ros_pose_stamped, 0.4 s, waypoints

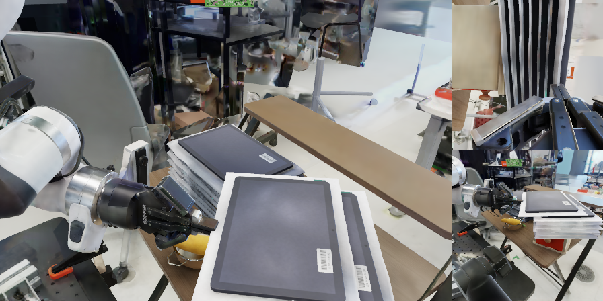R 469 -67 182, 62 -78 -8, 7 -5 100, 3. Camera 240 -432 572, 50 70 -51, 81 -58 0
pose: {position: {x: 0.4690, y: -0.0675, z: 0.1818}, orientation: {x: 0.693, y: 0.247, z: 0.215, w: 0.642}}
gripper: {position: 0.0031}

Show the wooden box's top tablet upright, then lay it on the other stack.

pose: {position: {x: 0.4584, y: -0.0642, z: 0.1849}, orientation: {x: 0.691, y: 0.237, z: 0.215, w: 0.648}}
gripper: {position: 0.0004}
